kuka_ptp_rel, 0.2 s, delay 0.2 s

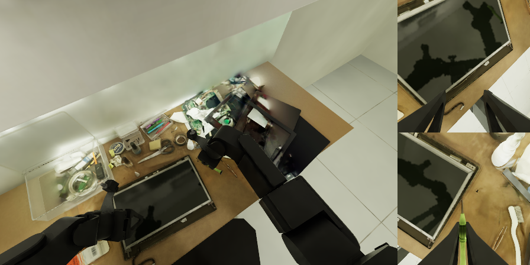R joints -13 2 29 -75 -19 31 78, 449 3 84, -4 30 -95, 83 -53 -20, 9. L joints -25 -51 -33 120 64 26 -36, 257 216 132, 20 -41 -89, -7 -91 40, 49. Torso joints 0. Base. Camera 217 26 694, 50 0 -86, 0 -100 0

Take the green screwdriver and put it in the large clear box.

R: PTP_REL {A1 0.00, A2 -0.48, A3 0.90, A4 1.02, A5 -10.32, A6 -8.07, A7 0.38}
R: GRIP(0.0)
L: PTP_REL {A1 0.76, A2 8.41, A3 1.56, A4 0.59, A5 1.84, A6 5.38, A7 2.85}
L: GRIP(48.4)
